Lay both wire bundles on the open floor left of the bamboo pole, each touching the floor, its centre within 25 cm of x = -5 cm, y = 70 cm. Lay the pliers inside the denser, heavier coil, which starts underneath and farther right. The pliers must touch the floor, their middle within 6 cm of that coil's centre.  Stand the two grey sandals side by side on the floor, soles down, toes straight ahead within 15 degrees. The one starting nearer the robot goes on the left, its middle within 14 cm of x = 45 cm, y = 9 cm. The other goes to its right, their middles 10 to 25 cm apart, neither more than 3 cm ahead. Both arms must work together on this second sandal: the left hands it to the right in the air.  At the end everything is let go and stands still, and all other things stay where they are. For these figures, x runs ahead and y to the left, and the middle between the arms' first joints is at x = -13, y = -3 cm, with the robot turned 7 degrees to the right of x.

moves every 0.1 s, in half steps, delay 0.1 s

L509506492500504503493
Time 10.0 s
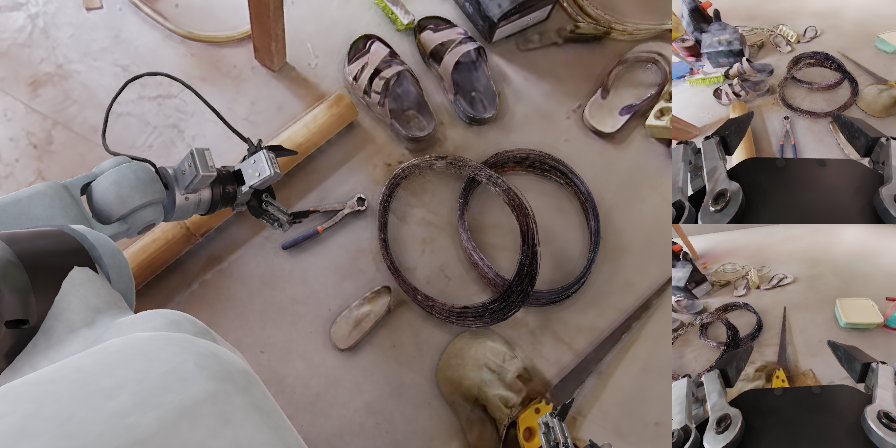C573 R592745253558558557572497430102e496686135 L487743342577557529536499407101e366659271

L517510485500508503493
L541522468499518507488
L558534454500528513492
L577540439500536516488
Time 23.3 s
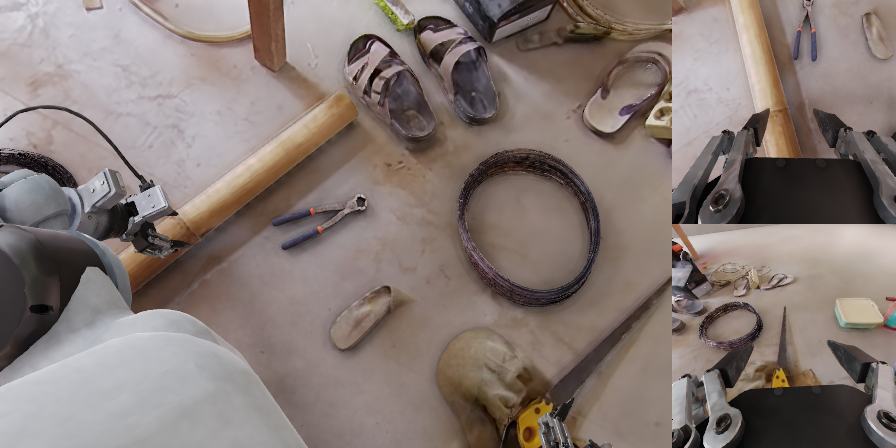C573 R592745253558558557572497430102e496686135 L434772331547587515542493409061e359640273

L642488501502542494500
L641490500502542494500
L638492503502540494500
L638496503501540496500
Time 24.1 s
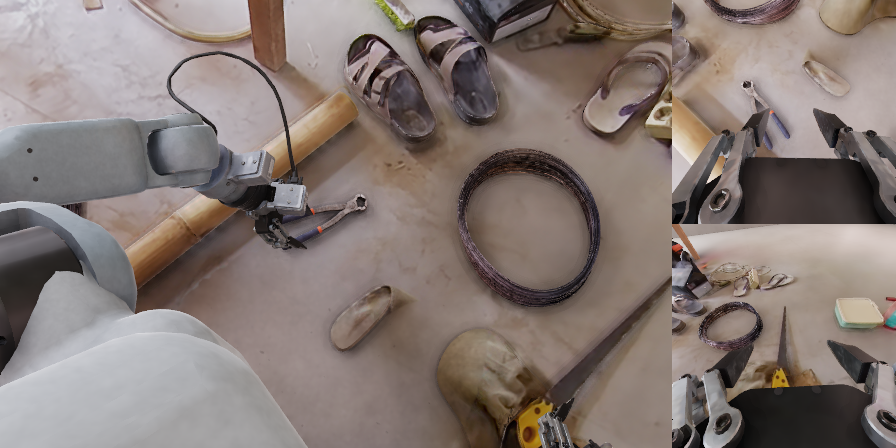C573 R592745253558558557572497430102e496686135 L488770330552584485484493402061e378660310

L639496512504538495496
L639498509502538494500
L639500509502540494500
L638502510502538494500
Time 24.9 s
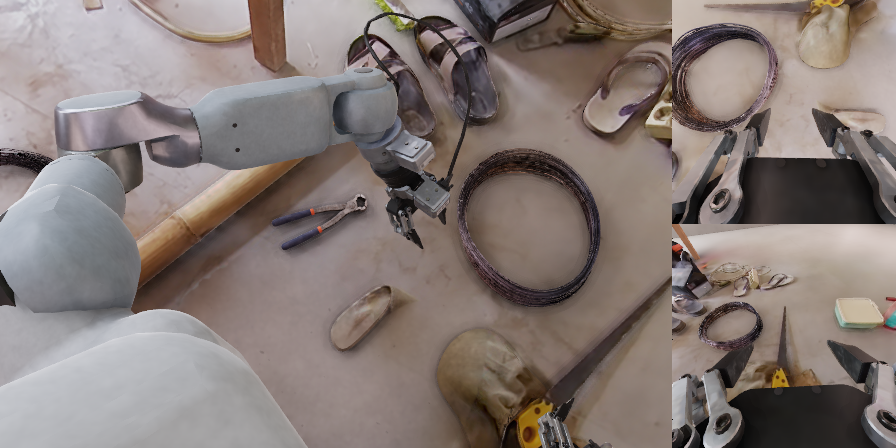C573 R592745253558558557572497430102e496686135 L541772328541581459432497427058e430682328

L584536503503520500500
L561544498503512500500
L527540498
L514530498
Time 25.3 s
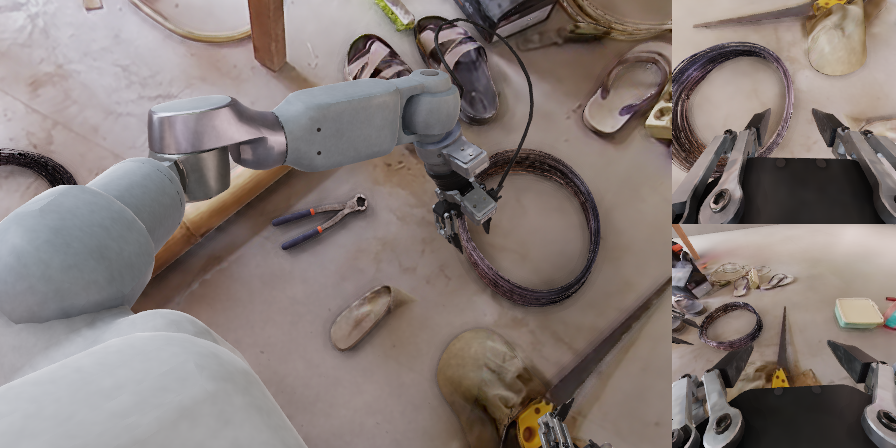C573 R592745253558558557572497430102e496686135 L557779326536581454422499437058e453683327

L505514504
L503504503
L503498505
L503498505
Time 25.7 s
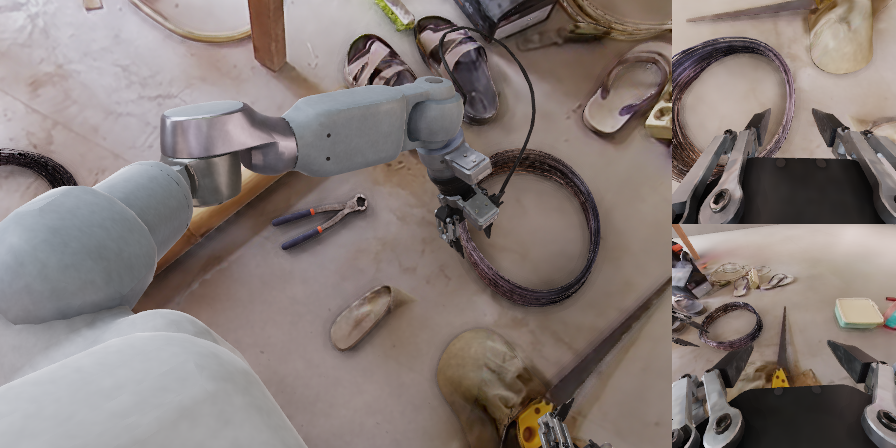C573 R592745253558558557572497430102e496686135 L558782326535582454422498437058e456684326

L505498504
L505498504
L505498504
hold
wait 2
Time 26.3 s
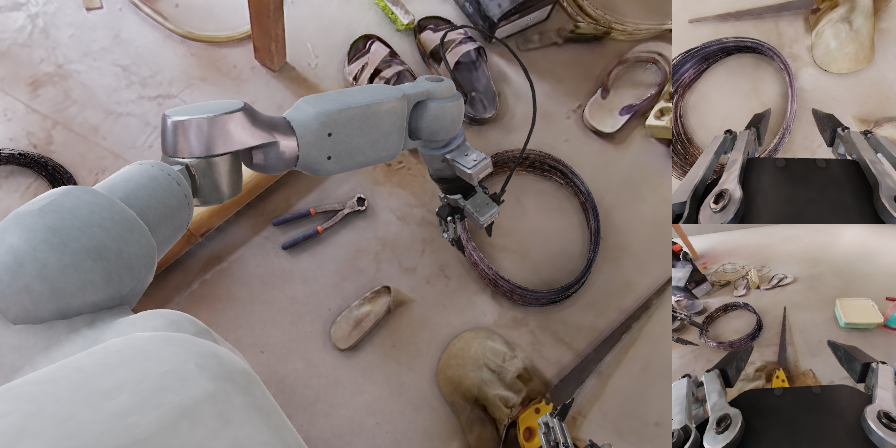C573 R592745253558558557572497430102e496686135 L559782327536582454422499437058e457684326

hold
L503508497
L508516493499502502500
L515534481499504502500
L522548476499506502500
L518556474
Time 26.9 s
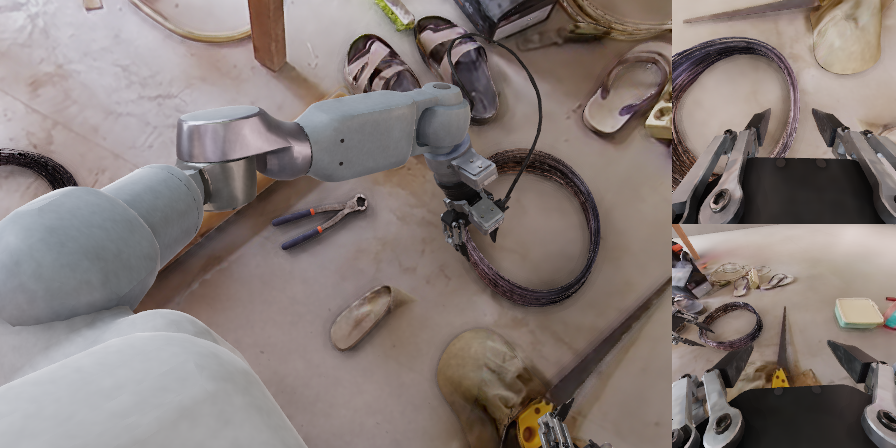C573 R592745253558558557572497430102e496686135 L562786324535581453421499439058e462684324

L516556480
L510546485
L507536485
L502522494
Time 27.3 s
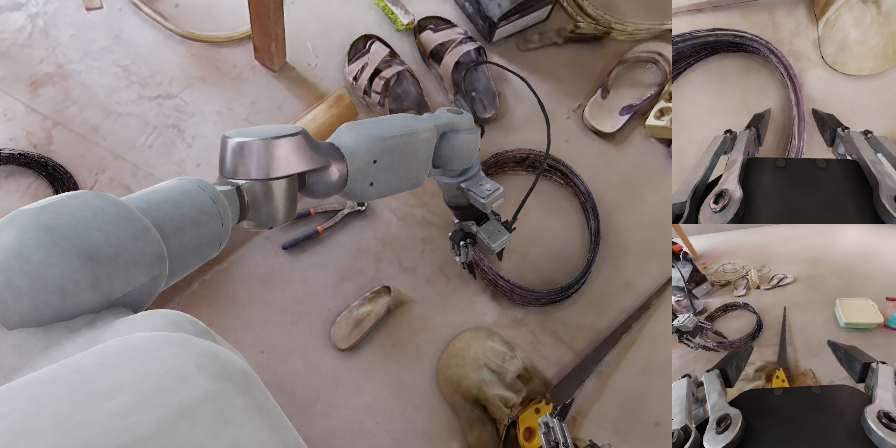C573 R592745253558558557572497430102e496686135 L566796319534581453420498440058e474684318

L500514497
L499506502500500500460
L497502500500500500460
L499500502500500500460
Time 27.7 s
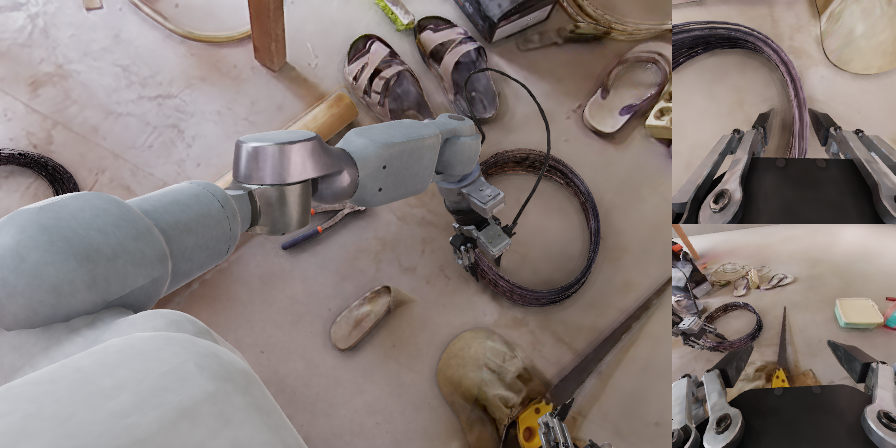C573 R592745253558558557572497430102e496686135 L566798318534581452420498440038e477683316

L499500502500500500471
L502500504500500500482
L500500503500500500487
L500498503502500501487e496500505
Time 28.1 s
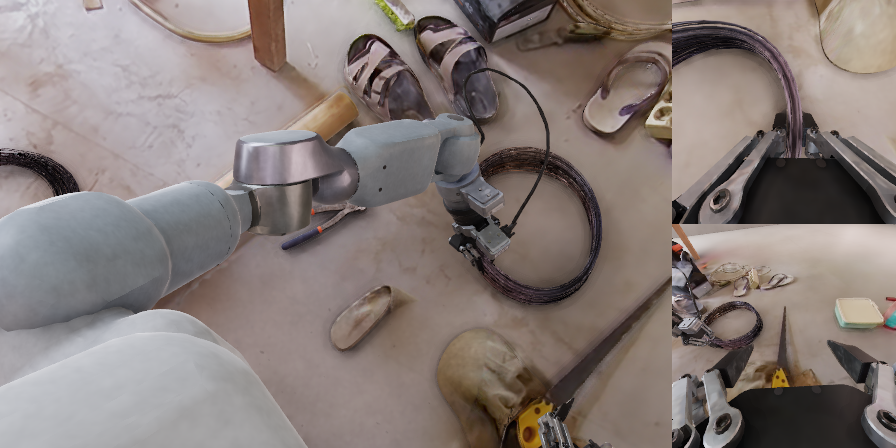C573 R592745253558558557572497430102e496686135 L566798318534581452420498440013e478683316

L500498500502500501487
hold
hold
hold
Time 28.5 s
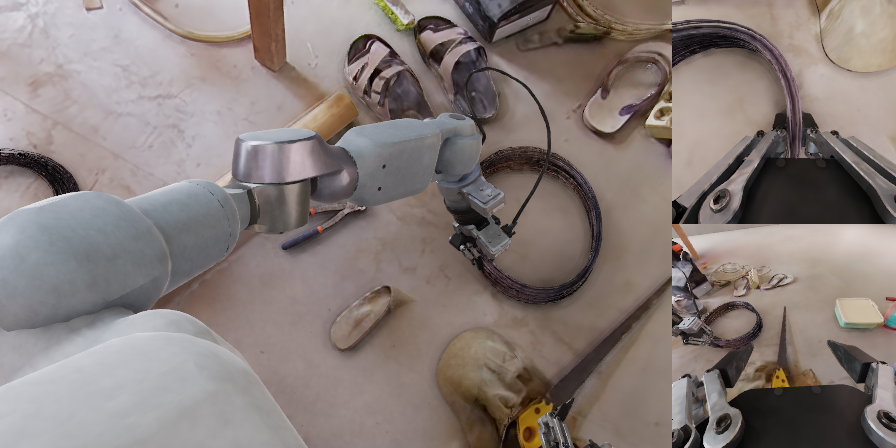C573 R592745253558558557572497430102e496686135 L566798318533582453420498440013e477683317

hold
L501490498
L501482498
L498456499
L498434499
L493410502
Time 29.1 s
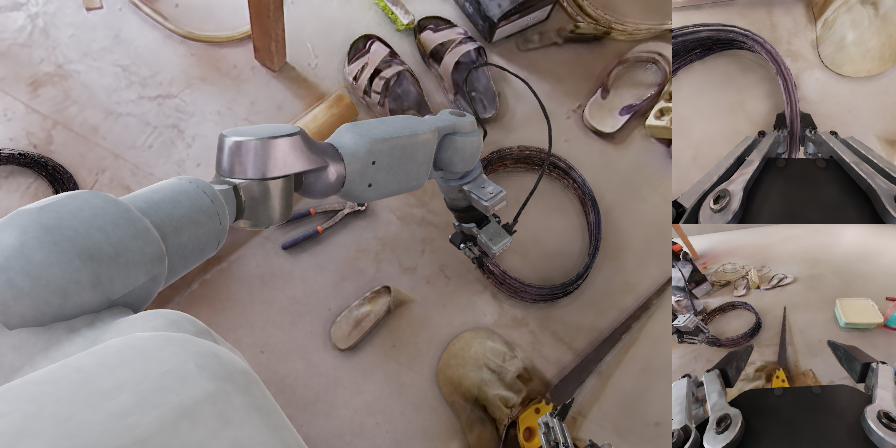C573 R592745253558558557572497430102e496686135 L564793318532582453420496439011e470684320

L493396499
L486394499499502494490
L484396497499502494490
L487422497499502494490
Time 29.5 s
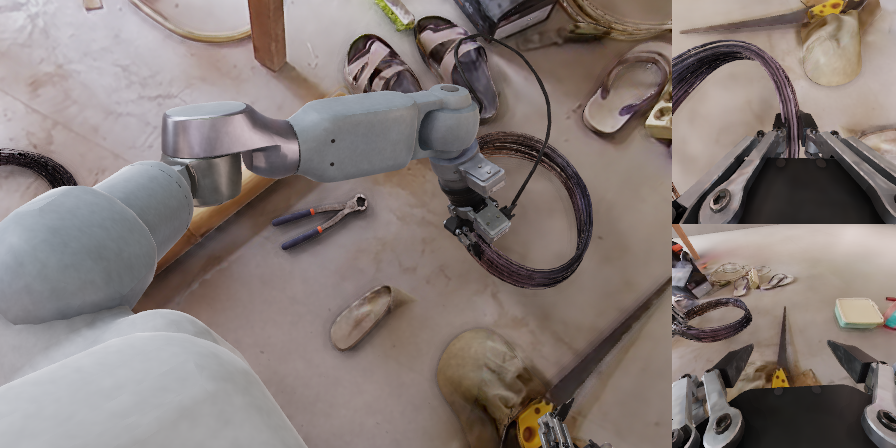C573 R592745253558558557572497430102e496686135 L559776319532582453421496439013e455684326

L494448498
L501474496
L506486499
L507490501
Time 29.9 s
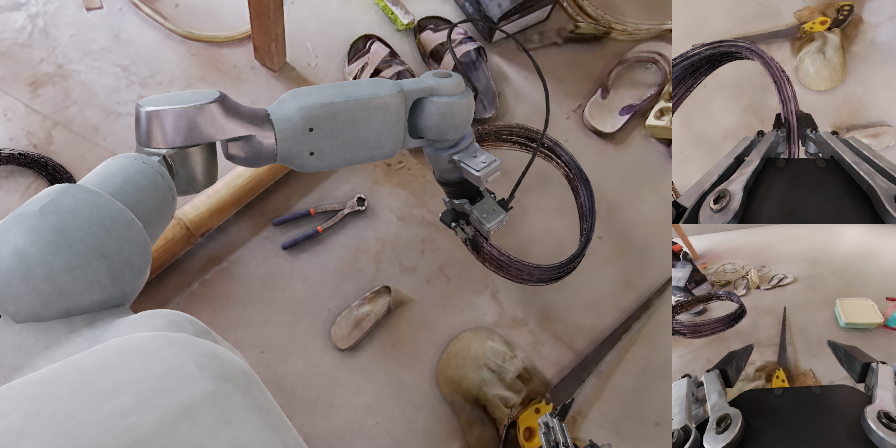C573 R592745253558558557572497430102e496686135 L557768319533582452420497440013e449682329

L506490502
L506490502
L504494501
L503496503
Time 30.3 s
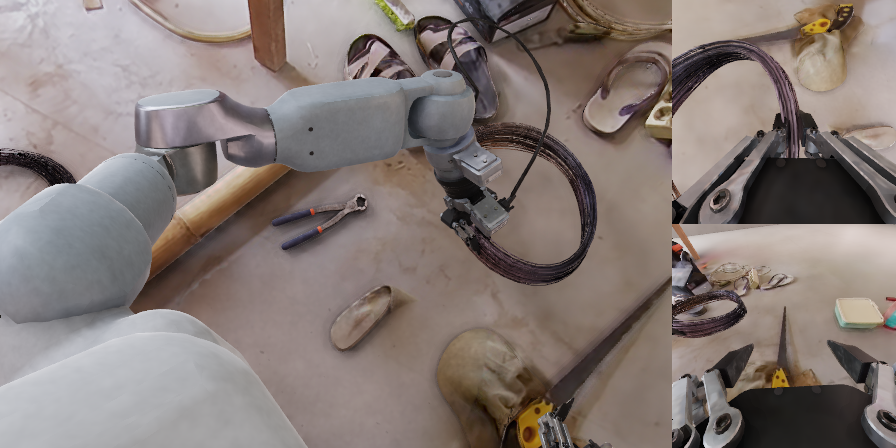C573 R592745253558558557572497430102e496686135 L558768319533581452420497440013e449682329

L502496501
hold
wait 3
L490496500500496500490
L479490501500492500490
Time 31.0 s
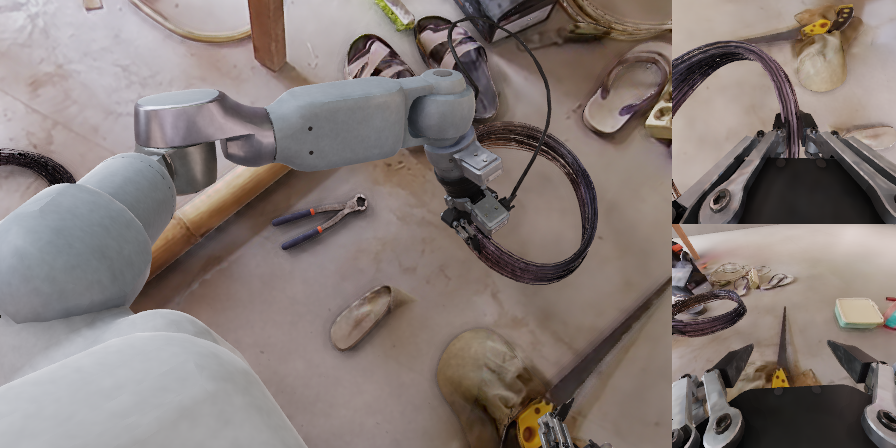C573 R592745253558558557572497430102e496686135 L558767319534581453421498439013e447682329

L449480503503484500490
L426472500503478500490
L400464500501472498490
L389460498500468500490
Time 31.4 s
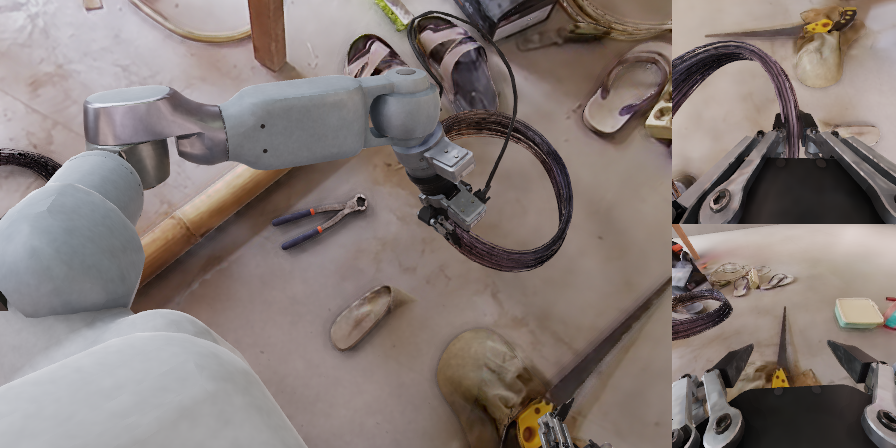C573 R592745253558558557572497430102e496686135 L546762321540582459430498428013e431680329

L377470504500468500490
L377478509501470498490
L371490514502470501490
L370496519502470501490
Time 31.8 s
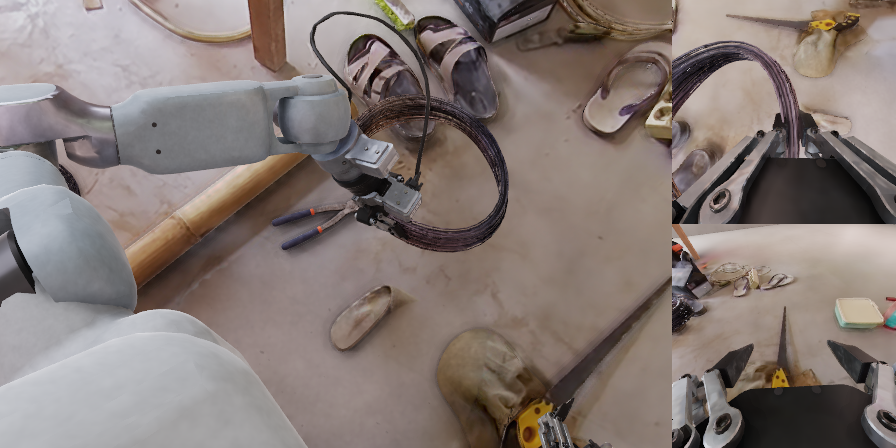C573 R592745253558558557572497430102e496686135 L523756324549581470449499414013e401671325

L368500520500470503490
L367500519500472503490
L367500522502470501490
L366502521500470503490
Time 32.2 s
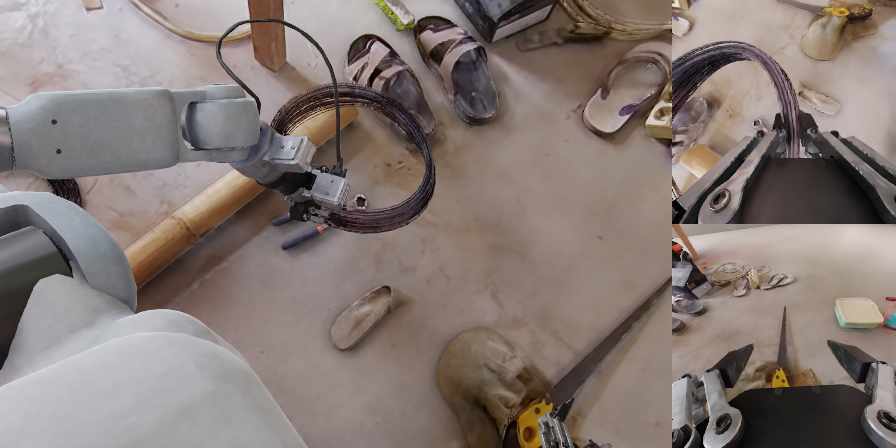C573 R592745253558558557572497430102e496686135 L498755329555581481470499405013e379655316

L363502524500470503490
L366502526500468503490
L377504542500464503490
L382506554500462503490e464466420
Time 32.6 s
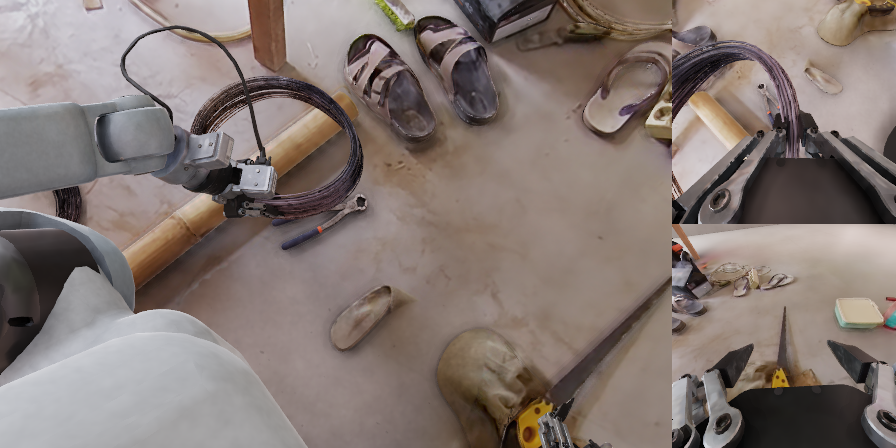C573 R592745253558558557572497430102e496686135 L473754334558581494492498400013e365644301

L396510578502458501490e478484438
L404516595503454503490
L413520605502452504490
L417520607500450503490
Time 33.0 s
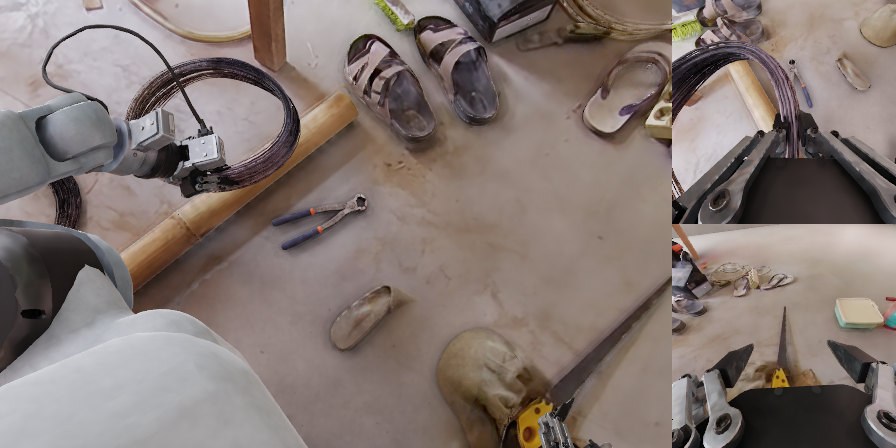C573 R592745253558558557572497430102e496686135 L455756349557581512523498403013e361642287

L421518611502450501490
L418518611503450503490
L421524606503452503490
L423528600502454501490
